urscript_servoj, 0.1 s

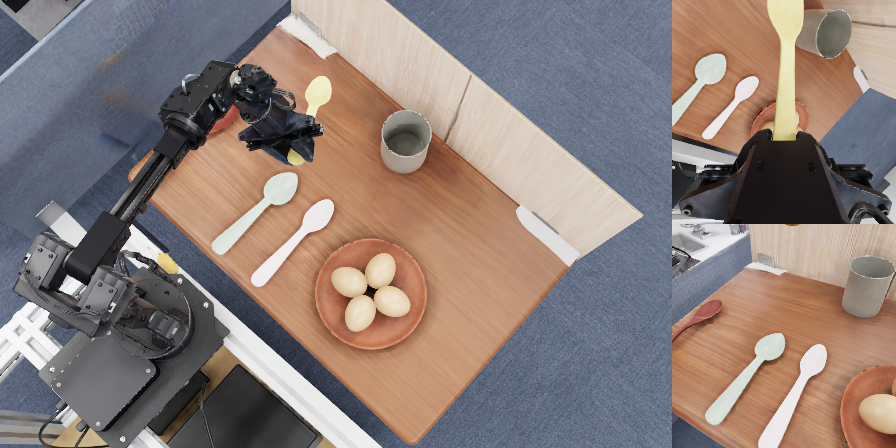R joints 13 -11 20 -28 78 -24, 266 -19 203, 12 -48 -87, 63 -64 44, 19. Camera 51 -298 1210, 17 18 -97, 67 -74 -2
servoj([0.2206, -0.1836, 0.3453, -0.4944, 1.3696, -0.4156])
rq_move(161)

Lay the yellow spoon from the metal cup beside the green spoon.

servoj([0.3423, -0.2873, 0.4638, -0.4668, 1.3652, -0.1556])
rq_move(255)
